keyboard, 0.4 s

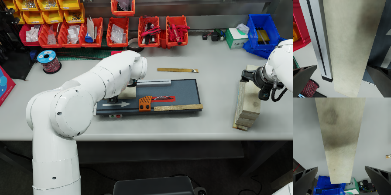R 398 700 551, 13 89 44, -96 -1 29, 80. L -200 793 601, -42 85 31, 2 35 -94, 81. Camera 874, -3 82 57, 100 4 0

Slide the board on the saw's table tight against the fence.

R> a1 r4 s2 z2 L> d1 f1 s1
